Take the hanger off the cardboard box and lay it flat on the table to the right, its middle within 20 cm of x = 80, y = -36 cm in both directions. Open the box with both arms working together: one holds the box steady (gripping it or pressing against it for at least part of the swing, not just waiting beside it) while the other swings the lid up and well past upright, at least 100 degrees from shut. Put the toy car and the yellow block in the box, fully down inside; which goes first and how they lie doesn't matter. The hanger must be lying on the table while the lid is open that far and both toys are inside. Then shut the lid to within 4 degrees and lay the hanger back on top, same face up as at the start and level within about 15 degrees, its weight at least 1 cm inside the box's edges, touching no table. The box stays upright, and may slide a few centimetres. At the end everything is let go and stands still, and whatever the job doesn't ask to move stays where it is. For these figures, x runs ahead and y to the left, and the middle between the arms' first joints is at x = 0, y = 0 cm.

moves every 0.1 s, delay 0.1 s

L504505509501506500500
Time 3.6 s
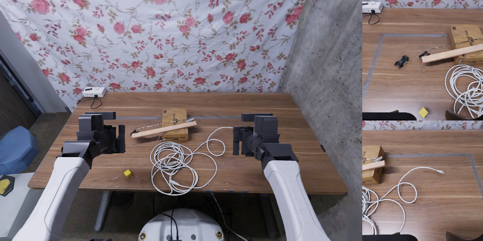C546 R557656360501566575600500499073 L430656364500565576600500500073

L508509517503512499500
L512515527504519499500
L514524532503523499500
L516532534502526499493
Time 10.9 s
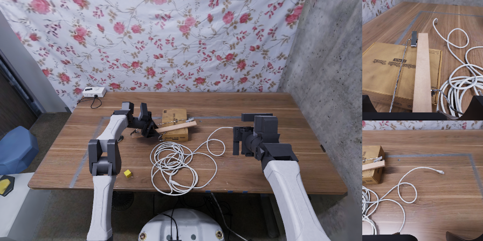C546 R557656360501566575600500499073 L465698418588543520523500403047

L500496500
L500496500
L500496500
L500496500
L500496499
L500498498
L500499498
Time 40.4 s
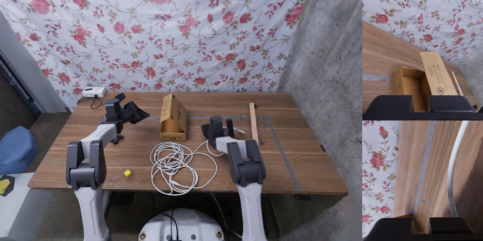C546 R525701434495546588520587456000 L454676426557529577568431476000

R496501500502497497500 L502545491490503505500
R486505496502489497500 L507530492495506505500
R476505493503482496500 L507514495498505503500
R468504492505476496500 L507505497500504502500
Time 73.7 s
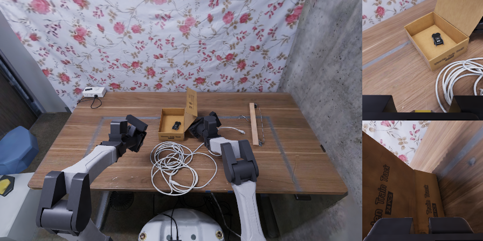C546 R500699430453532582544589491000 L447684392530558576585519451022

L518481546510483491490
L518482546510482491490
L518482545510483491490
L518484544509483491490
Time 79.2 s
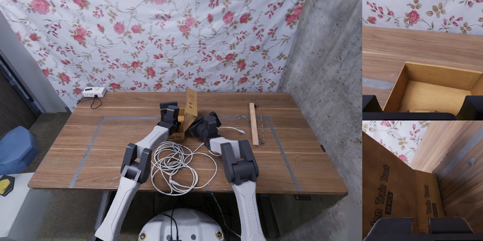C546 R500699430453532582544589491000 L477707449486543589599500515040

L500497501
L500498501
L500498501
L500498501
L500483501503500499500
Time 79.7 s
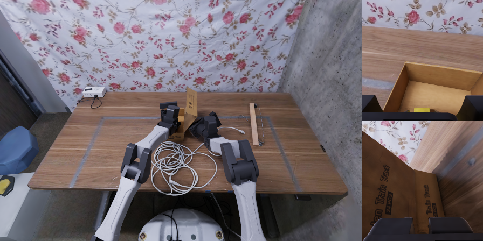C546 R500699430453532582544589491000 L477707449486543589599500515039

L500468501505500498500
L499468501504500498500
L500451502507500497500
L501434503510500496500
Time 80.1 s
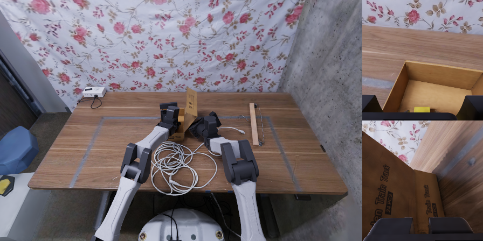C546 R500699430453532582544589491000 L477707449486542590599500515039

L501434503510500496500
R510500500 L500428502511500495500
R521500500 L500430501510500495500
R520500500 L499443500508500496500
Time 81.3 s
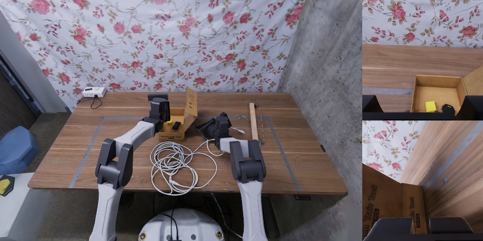C546 R516703430455535582546588488000 L469680434504540592600497497039

R507458490505496495500 L489478468499519502500
R503447491507496494500 L488476467499520502500
R502444490508496494500 L486477464498521503500
R501453489506497494500 L488481465497519503500
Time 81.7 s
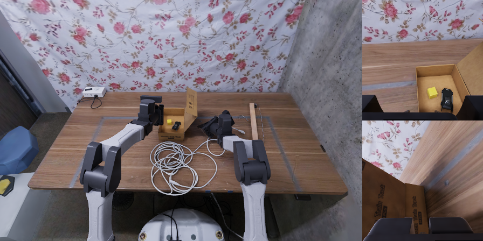C546 R518694428455535582550586491000 L465677424518543588598498481039

R500458488505497494500 L487484462496519504500
R500464488503498494500 L489489461494519504500
R501469488502499494500 L489496459492518504500
R502472490503499494500 L491499464493515504500
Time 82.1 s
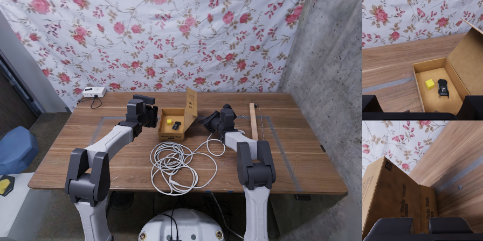C546 R518685426455534582555584495000 L460672416530545584594500466039

R501477492503499496500 L492500467493513503500
R501482494502500497500 L494501470493512503500
R501485495 L494500473494510502500
R501486495 L494499475494509502500
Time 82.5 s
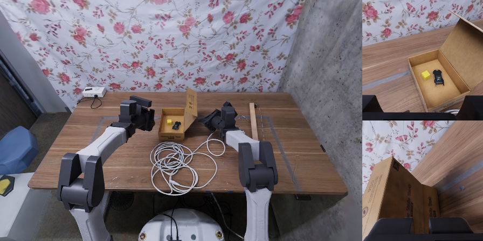C546 R518684425455535582557582496000 L458672411537548580591501458039

R500484496 L494499476495507502500
R500483497503500499500 L495498477495507502500
R500483498503500499500 L495498477495507501500
R500486499503500499500 L494497478495506501500
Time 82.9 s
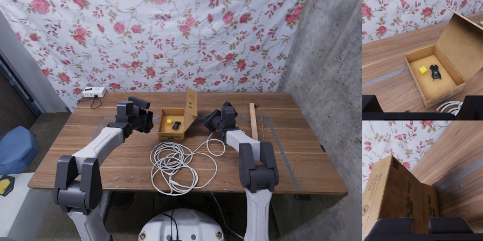C546 R519682424455535582557582496000 L457672408540550577589501454039

R500493500 L494498480496505501500
L496499483496504501500
R500505500 L498499485496503501500
R500505500 L498499486496503500500
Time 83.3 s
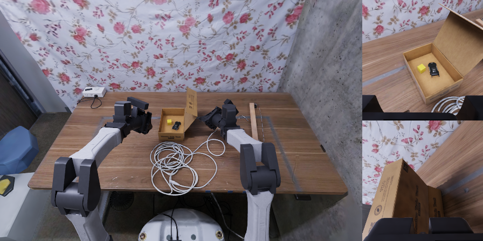C546 R519678424455533583558582499000 L456672406542551575587501451039

R500505500 L498498487497502500500
R500505500 L498497487497502500500
R500505500 L497497490
R500505500 L498498493
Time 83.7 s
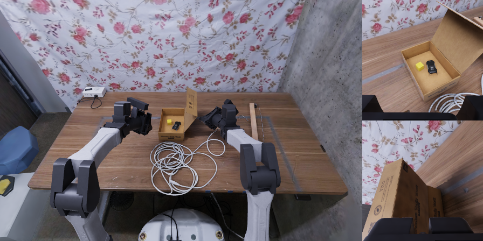C546 R519678424455533583558582498000 L456671404543552574586500450039

R500505500 L499501496
R500504500 L500503498
R500504500 L500502499
R500504500
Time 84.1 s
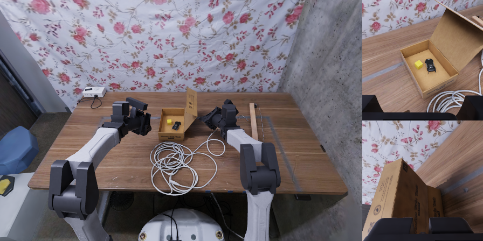C546 R519678424455533583558582498000 L456671402543553573586500449039

R500504500
R500503500
R500502501
R500502501
R500502501
R500502501
R500502501
R500502501
R500502501
R500502501
R500502501
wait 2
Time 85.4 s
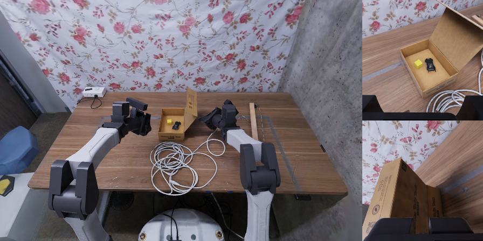C546 R519679424455534583558582498000 L456671402543554572586499449039

hold
R500498500
R500498500
R487490501
R475481501501501500500
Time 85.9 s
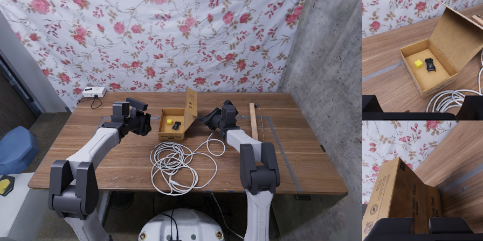C546 R518680424455534583558581497000 L456671402543554572586499449039

R464477502503499496500
R458473503506497492500
R461476504508496489500
R467483505509496487500
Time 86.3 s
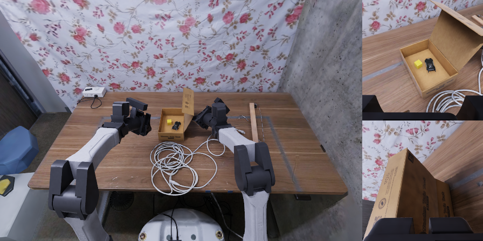C546 R505675423454535582563578502000 L456671402543554572586499449039

R471491505509496486500
R473498505508495485500
R475502504508495485500
R476505504508495485500
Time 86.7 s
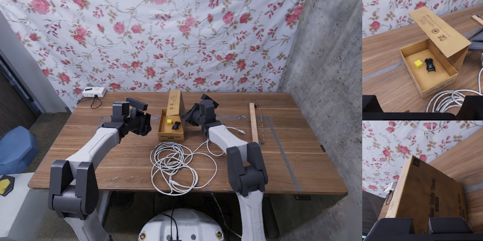C546 R494674424453534582572568513000 L456671402543554572586499449039

R478509504508495484500
R479511504507495484500
R481513504506495483500
R482515503505495483500
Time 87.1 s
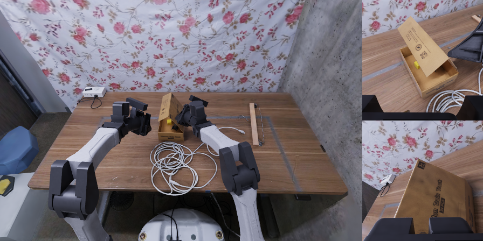C546 R487677424453534581579558521000 L456671402543554572586499449039

R484517503504494482500
R485518503503494482500
R486519503503494482500
R486520502503494482500
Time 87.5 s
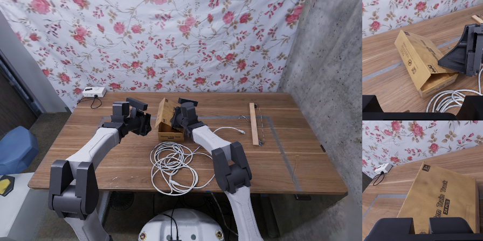C546 R480684425453539579586541530000 L456671402543554572586499449039

R489521501503494483500
R491519501503494485500
R494516501503495488500
R497509502502497491500
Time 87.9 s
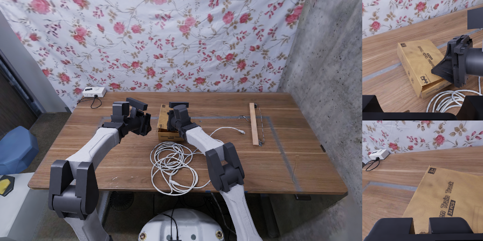C546 R476691425454544577589528537000 L456671402543553573586500449039

R498506502502497493500
R498504503502498494500
R498504503503498494500
R498505503502498494500
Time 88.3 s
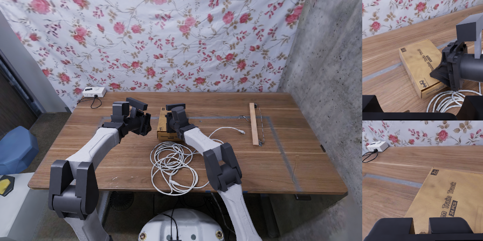C546 R475694425455546577589522540000 L456671402543553573586500449039

R497506502502498494500
R497506502502497495500
R498504501502498496500
R499503501501499497500
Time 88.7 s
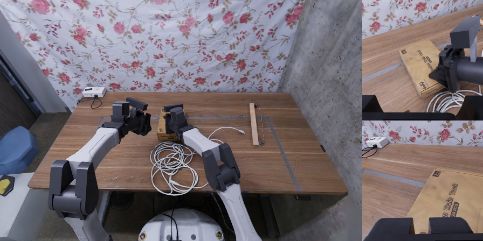C546 R475695425455546576589518542000 L456671402543553573586500449039

R499503501
R499503501
R499503501
R499503501
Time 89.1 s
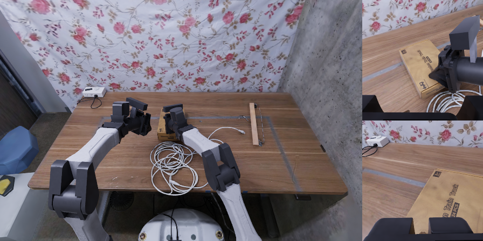C546 R475695425455546576589516543000 L456671402543553573586500449039

R499503501
R500503500
R500503499
R501503499
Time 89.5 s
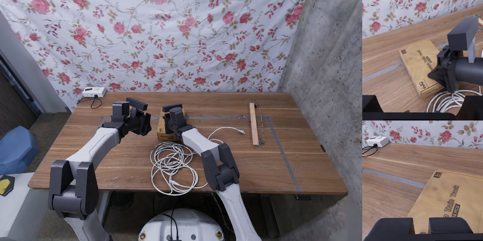C546 R474695426455546577589516543000 L456671402543553573586500449039

R501503499
R501503499
R501503499
R500489499501500501500
R501476499503500502500
R501462499505500503500
R501449499507500504500
R501436498509500505500
R501423498511500506500
R501424500512500506506
R514423502513502506506
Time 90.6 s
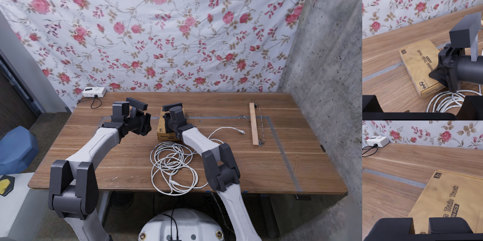C546 R474692425455546577589516543000 L456671402543553573586500449039

R527427503513504505506
R528437502511505504505
R538448504510507503507
R547458507510508503507
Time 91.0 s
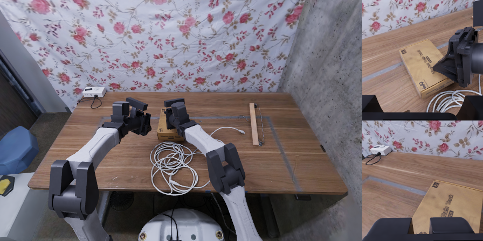C546 R479682424456542579590515541004 L456671402543553573586500449039

R553465506509509502500
R540462507510507502500
R538456508512507503506
R538452508513507503506
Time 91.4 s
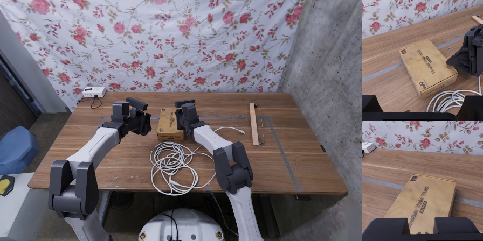C546 R492687425464546581593513534007 L456671402543553573586500449039

R544452507513508502500
R533450507513506503500
R539452509513507502505
R542455508513507502505
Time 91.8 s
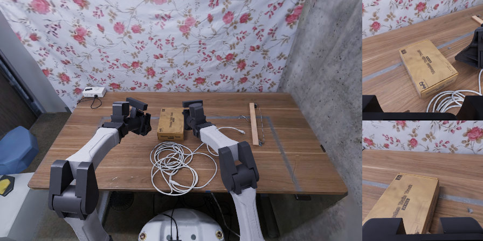C546 R503687426470547583595512528013 L456671402543553573586500449039

R547458506512508501500
R537457506512506502500
R538456507513507501506
R539456507513507501506
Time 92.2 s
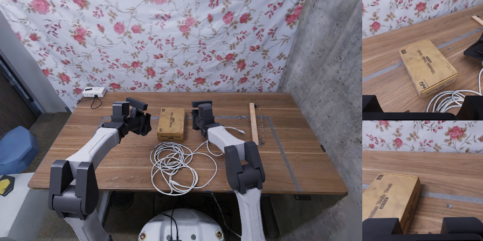C546 R514689427476548585597510522017 L456671402543553573586500449039

R545457506513508501500
R536456507513506501500
R540456507513507500505
R541456507513507500505
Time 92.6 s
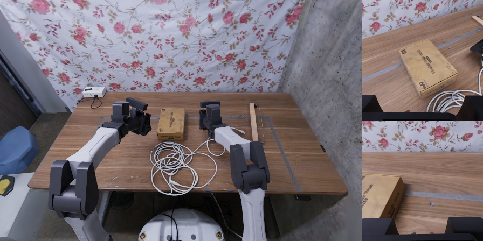C546 R526690428484548586599508514023 L456671402543553573586500449039

R545459506512508500500
R536458505512506500500
R540458505512507499506
R541459505512507499506
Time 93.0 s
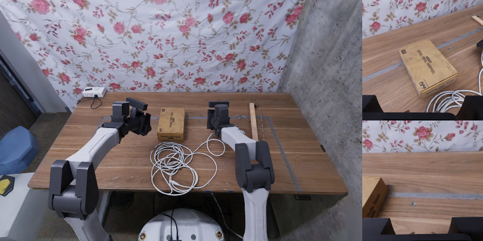C546 R536692429489549587599507508027 L456671402543553573586500449039

R545460505512507499500
R537459505512506499500
R540461505512506498505
R541463505512507498505
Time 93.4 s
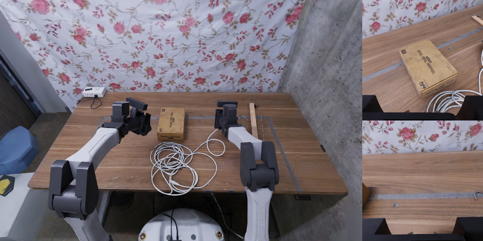C546 R548692430496549587600505502032 L456671402543553573586500449039

R545465506511507498500
R536466505511506498500
R540468505511507498506
R541470507510507497506
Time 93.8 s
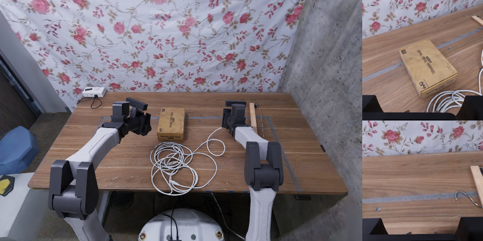C546 R559691430502548588600503495037 L456671402543553573586500449039

R546472508510508497500
R538473508510506498500
R541476509510506497500
R542481510509506497500
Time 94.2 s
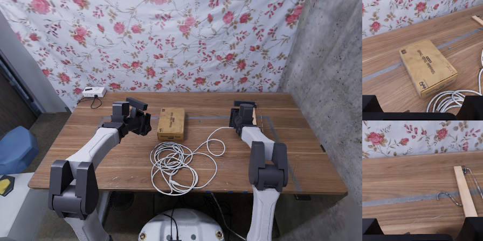C546 R571691429510547588599501488041 L456671402543553573586500449039

R546485511509506497500
R537483511509505497500
R537487509509503498505
R535488510510501498505
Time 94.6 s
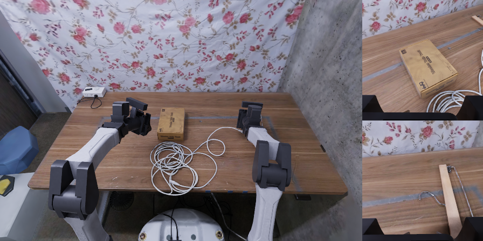C546 R583695430516548586598499482042 L456671402543553573586500449039

R535489511510500498500
R532488511510500498500
R527486511511498498500
R519482512511497499500
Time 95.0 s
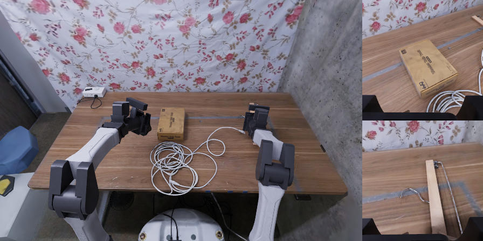C546 R592700429520549585598498479045 L456671402543553573586500449039

R515479513512496499500
R513478513511496499500
R512478513511497499500
R512478512511497498500
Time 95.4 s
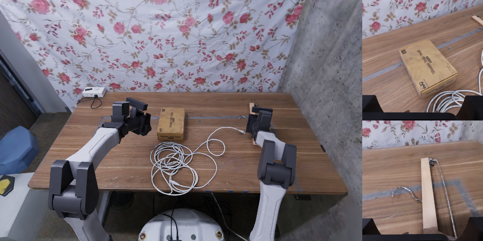C546 R596703429519548585598498479045 L456671402543553573586500449039

R512478512511497498500
R512478511510497499500
R512479511510497499500
R510477510510497499500
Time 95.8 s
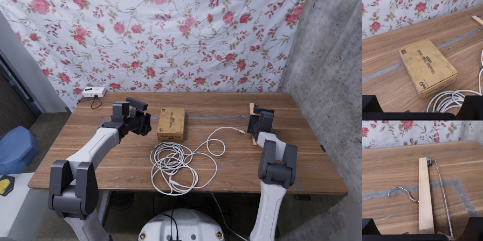C546 R598704430519548586598498479045 L456671402543553573586500449039

R508476510510497499500
R506474511510497499500
R505474511510497499500
R505475511510498498500
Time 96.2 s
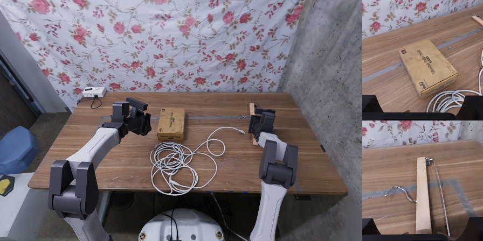C546 R599705430519548586598499480045 L456671402543553573586500449039

R505475510510498498500
R505477509509498499500
R504480507507499499500
R502485505505499499500
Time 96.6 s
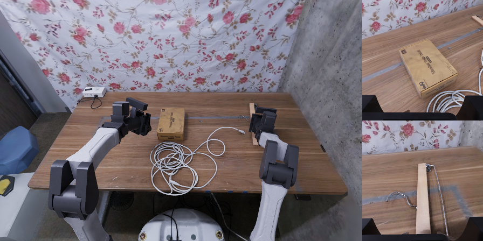C546 R600701432517542589598499481045 L456671402543553573586500449039

R500488503503500499500
R498491502
R498493500
R498494500
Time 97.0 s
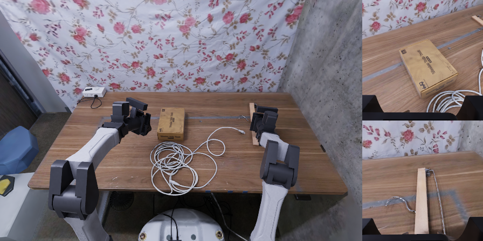C546 R601700432517540590598499481045 L456671402543553573586500449039

R499494500
R499494500
R500494500
R500494500
R501495499
R501495499
R501495499
R500496500
R500498499
hold
R500502499
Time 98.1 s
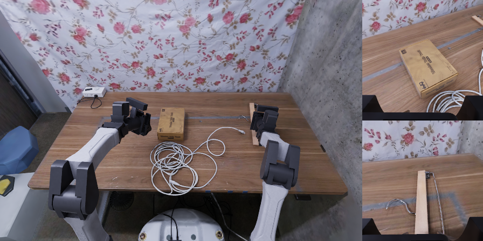C546 R601698432518539590598499481045 L456671402543553573586500449039

R500503499
R500503499
R500503499
R500503499
R500503499
R500503499
R500503499
R500511507496500502500
R501518513493500503500
R501521515493500503500
R500540511491500503500
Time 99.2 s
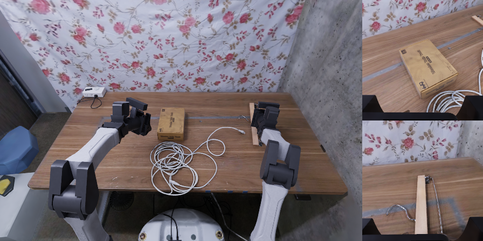C546 R602692436518537591598499481045 L456671402543553573586500449039

R496562502487500504500
R495571499486500505500
R494566497487500504500
R495554499490500503500
